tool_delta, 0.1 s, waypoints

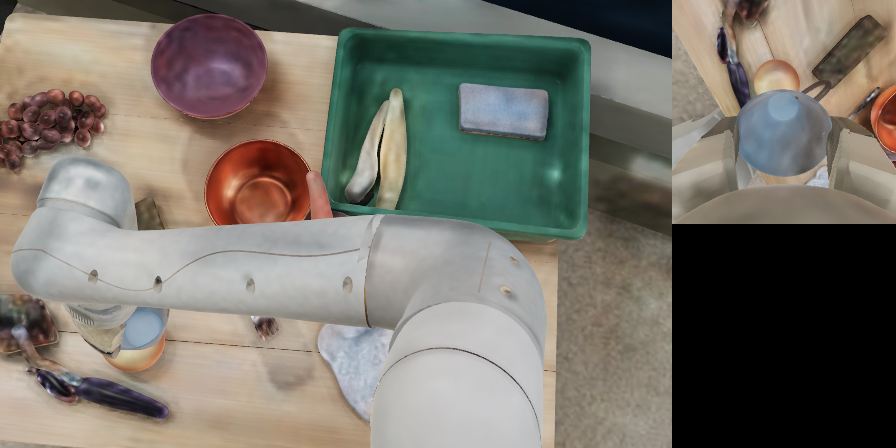R -233 1075 258, 0 100 -1, 45 1 89, 84. Camera 1242, 0 95 32, 100 0 0

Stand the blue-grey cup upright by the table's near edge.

R388456521499500504459
